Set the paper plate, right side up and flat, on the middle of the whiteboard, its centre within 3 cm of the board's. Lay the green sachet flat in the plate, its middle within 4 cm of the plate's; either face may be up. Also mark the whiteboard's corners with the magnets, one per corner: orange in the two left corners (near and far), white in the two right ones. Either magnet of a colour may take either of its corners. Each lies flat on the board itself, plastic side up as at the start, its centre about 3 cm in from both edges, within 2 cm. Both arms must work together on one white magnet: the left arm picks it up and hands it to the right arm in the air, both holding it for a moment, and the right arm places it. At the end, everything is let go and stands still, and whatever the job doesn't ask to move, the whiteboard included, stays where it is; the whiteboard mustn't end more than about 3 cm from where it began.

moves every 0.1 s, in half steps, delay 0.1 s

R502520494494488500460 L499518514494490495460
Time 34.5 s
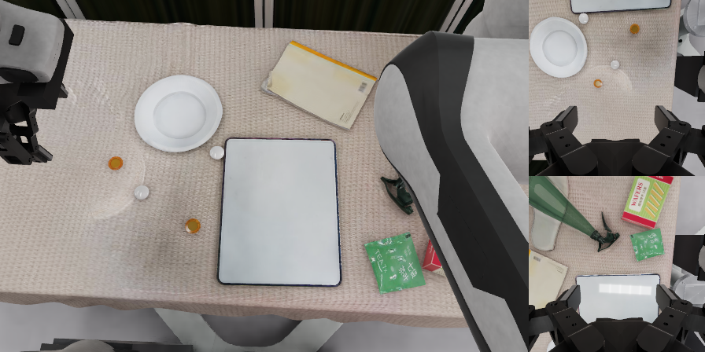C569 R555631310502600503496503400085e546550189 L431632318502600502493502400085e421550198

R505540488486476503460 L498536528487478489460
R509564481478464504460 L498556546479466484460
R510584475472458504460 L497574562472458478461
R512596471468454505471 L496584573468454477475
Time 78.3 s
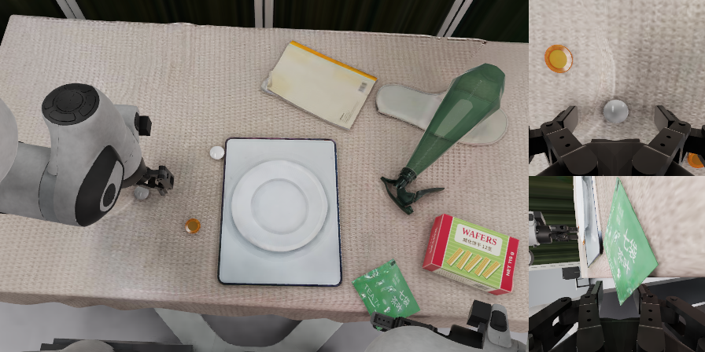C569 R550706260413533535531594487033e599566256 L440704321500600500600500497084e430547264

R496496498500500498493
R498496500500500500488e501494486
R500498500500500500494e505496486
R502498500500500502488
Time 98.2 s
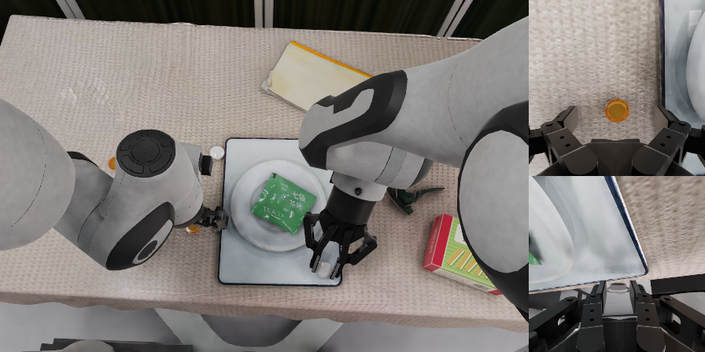C569 R527699281472567431593500463027e553552266 L466705303501600499599499488084e435546259

R502494498 L502496504
R502494498 L502496504
R502496496 L502496502
R502498496 L500496502
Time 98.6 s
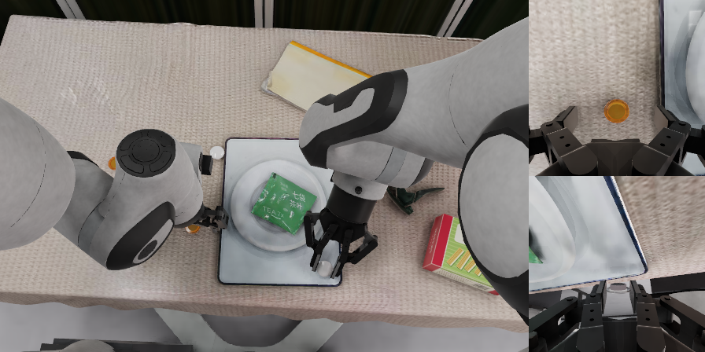C569 R527698282473567431593500463027e553552266 L466705303501600500599499488084e435546259

R500500496
R500502496
R500502496
R500502496
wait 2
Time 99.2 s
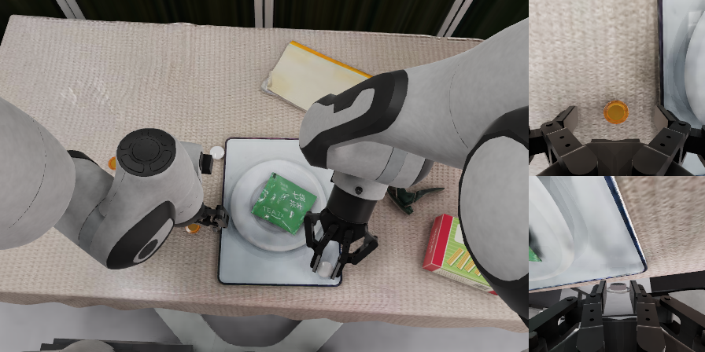C569 R527698281473567431593499463027e553552266 L466705304501600500599499488084e435546259

hold
hold
hold
R502506502 L500496500500500502485
R502510502 L500496500500500502485
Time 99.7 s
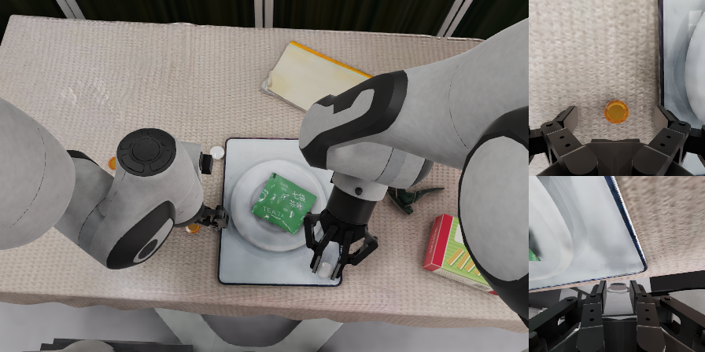C569 R527698281473567431593499463027e553552266 L466705304501600500599499488084e435545258

R502514502 L500496500502500502472
R502518502 L502498500502500500486
R502520502 L500500498500500500476
R502520502 L500502498500500500488
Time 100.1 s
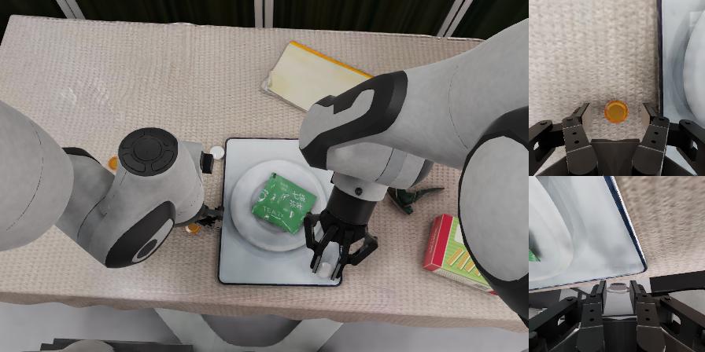C569 R527698281473567431593499463027e553552266 L466704304500600500599500488055e435545258

R502520502 L500502498500500500480
R500520502 L500502498500500500491
R500518502500500502514 L500502498500500500485
R500518502500500502511 L502502496500500500493
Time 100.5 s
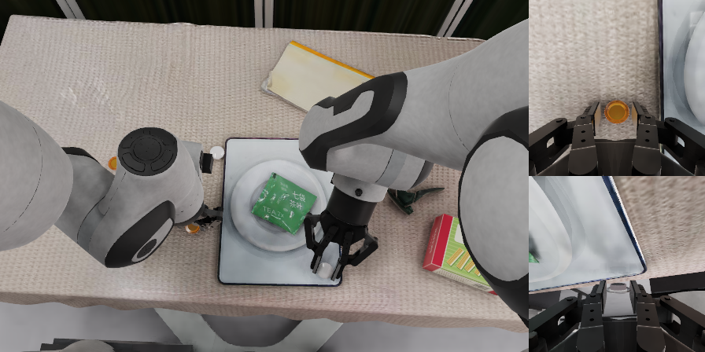C569 R528699281473567431593499463027e553552266 L466704304500600500599500488036e435545258

R500518502500500502519 L502502496500500500484
R500518504500500502512 L500502496500500500490
R503494508506510498507 L500502498500500500471
R505468514511518491500 L500502498500500500473
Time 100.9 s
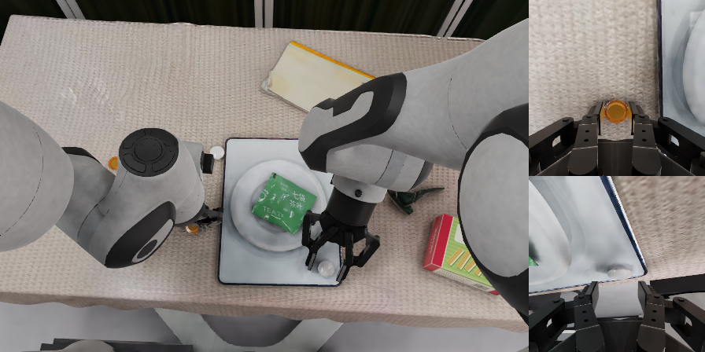C569 R528700281473568431593499462046e553552265 L467704304500600500599500488026e435545258

R502444528519530486539 L504478504498500500473
R497422538527538482539 L509454507496500500473
R492422553532542477537 L526432498
R487430563534544475524 L543416488496504500490
